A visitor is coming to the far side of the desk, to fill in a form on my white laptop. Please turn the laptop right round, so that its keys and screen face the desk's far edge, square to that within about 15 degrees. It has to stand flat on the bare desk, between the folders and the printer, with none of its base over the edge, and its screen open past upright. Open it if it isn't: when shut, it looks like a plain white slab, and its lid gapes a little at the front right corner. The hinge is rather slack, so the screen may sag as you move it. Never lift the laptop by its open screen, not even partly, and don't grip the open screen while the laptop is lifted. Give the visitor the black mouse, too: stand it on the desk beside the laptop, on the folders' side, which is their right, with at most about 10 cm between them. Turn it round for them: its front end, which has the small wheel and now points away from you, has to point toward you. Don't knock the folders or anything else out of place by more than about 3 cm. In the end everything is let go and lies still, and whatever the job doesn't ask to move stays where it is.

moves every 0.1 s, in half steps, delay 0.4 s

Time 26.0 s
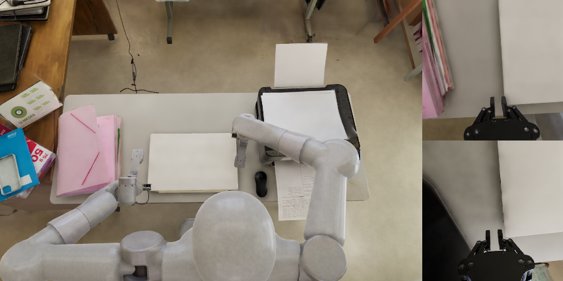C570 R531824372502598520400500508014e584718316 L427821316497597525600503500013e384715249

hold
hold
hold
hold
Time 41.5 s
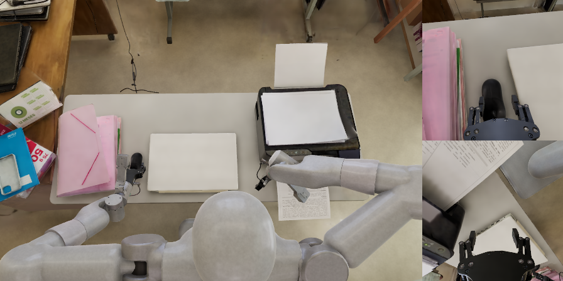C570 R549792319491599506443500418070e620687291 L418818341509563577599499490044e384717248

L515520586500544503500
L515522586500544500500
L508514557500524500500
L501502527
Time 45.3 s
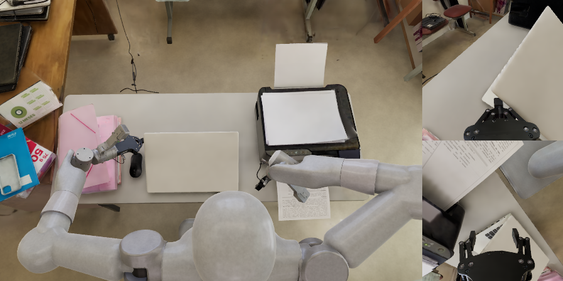C570 R549792319491599506443500418070e620687291 L430798359570553548557499418000e387724258

L511446406502514499500
L508456401502514499500
L507470397499512498500
L507476394497510500500
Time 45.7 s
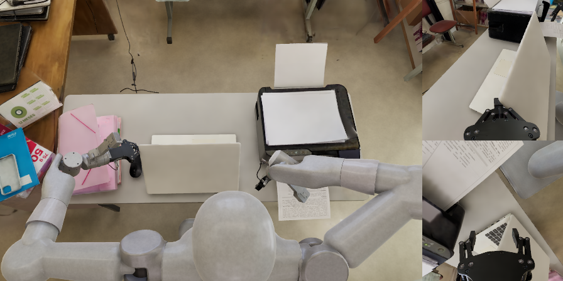C570 R549792319491599506443500418070e620687291 L433783345578548540545500411000e384714250

L506488390497506500500
L505496391
L505506391
L506514390
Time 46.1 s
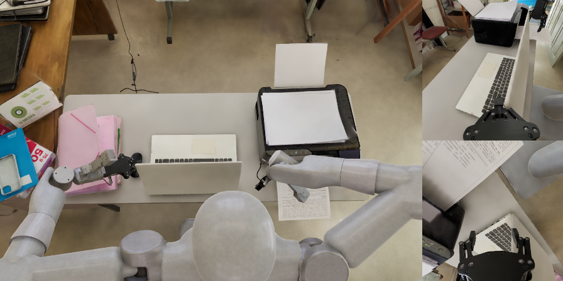C570 R549792319491599506443500418070e620687291 L434775326582547534538501407000e385699240

L508518411
L508516438
L508506471
L509502486
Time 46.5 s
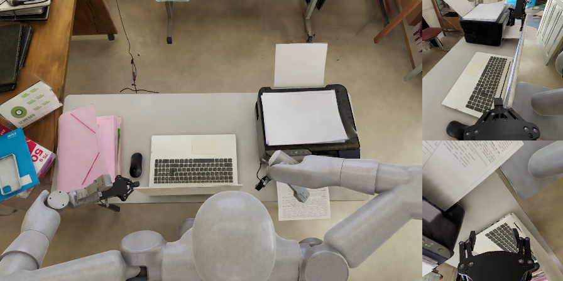C570 R549792319491599506443500418070e620687291 L434774306582547534537502407000e388687232

L497498515
L483498538
L485498534
L495498514
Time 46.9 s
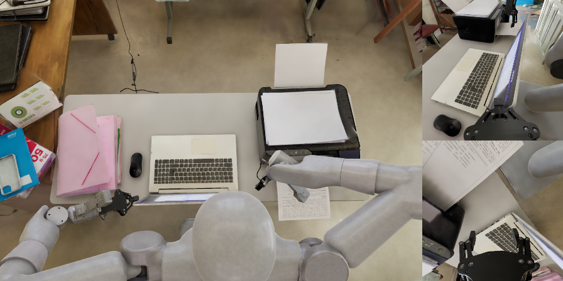C570 R549792319491599506443500418070e620687291 L434776297582548533537500407000e390683230

hold
hold
L500496503
hold
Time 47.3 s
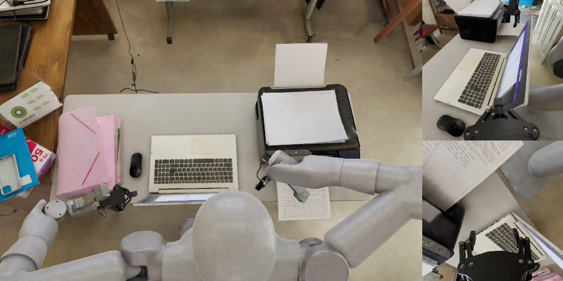C570 R549792319491599506443500418070e620687291 L432777301582547532536499407000e389685231

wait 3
L465490519498490507540
L431480538494478512540
L412474547494474515540
L412474547495474514540
L446484528499484508531
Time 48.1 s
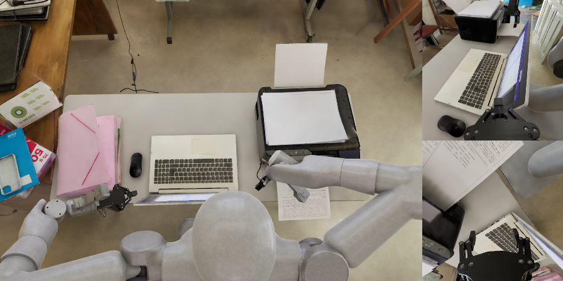C570 R549792319491599506443500418070e620687291 L431776302582548532537499407003e389685231

L482494506501496504518
L499500498500500500506
hold
hold
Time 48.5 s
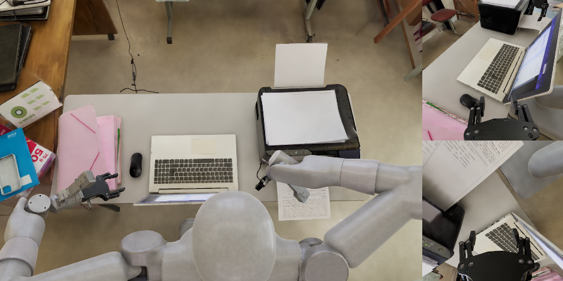C570 R549792319491599506443500418070e620687291 L416772310571556543552500415058e391682229

hold
hold
hold
hold
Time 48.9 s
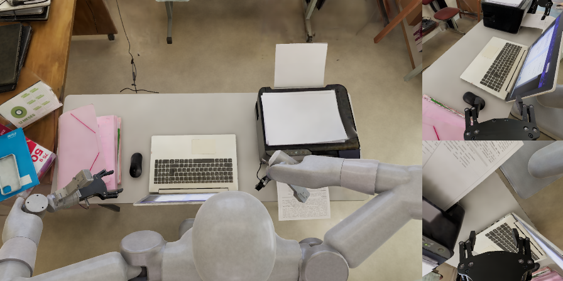C570 R549792319491599506443500418070e620687291 L415771311570556544553500415069e391682229

hold
hold
hold
hold
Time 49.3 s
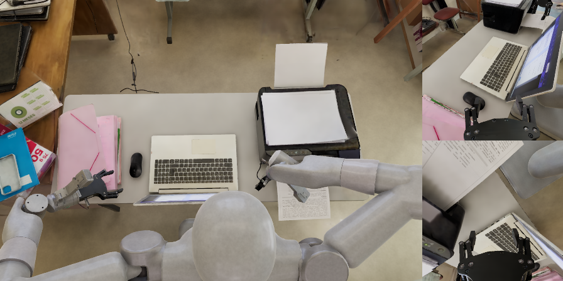C570 R549792319491599506443500418070e620687291 L415771311570556544553500415069e391682229

hold
hold
hold
hold
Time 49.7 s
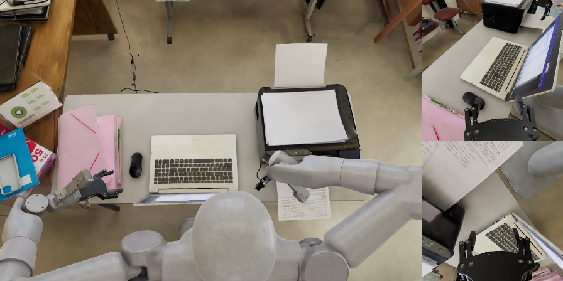C570 R549792319491599506443500418070e620687291 L415771311570556544553500415069e391682229

done
